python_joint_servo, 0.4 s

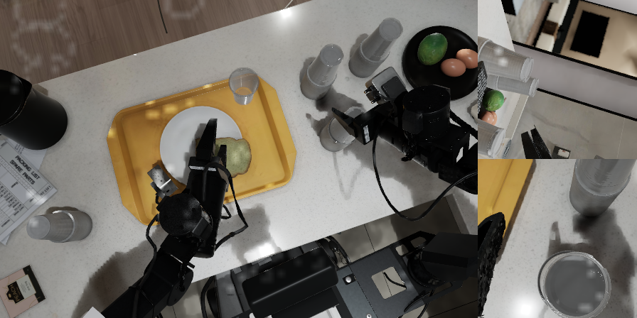R joints 20 68 -55 8 -11 2, 352 -259 228, 75 12 -64, 16 -99 0, 79. L joints -54 97 -62 -35 24 -88, 382 5 267, 81 -53 -26, 30 1 95, 90. Camera 239 30 865, 16 -7 -99, -40 -92 0
right.servo_j([0.344, 1.195, -0.955, 0.140, -0.186, 0.030])
right.gripper.move(0.079)
left.servo_j([-0.947, 1.685, -1.076, -0.619, 0.415, -1.542])
left.gripper.move(0.090)

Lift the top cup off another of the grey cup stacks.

right.servo_j([0.336, 1.160, -0.906, 0.120, -0.205, 0.044])
right.gripper.move(0.078)
left.gripper.move(0.091)
